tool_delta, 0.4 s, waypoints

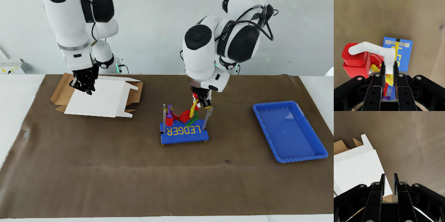R -273 561 490, -5 100 -3, -39 -5 -92, 18. L 155 622 489, 21 97 15, 25 10 -96, 14. Camera 876, 2 82 58, 100 -2 0

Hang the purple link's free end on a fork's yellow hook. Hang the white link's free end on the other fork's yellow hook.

R505496492505504501499 L485525507489511509486
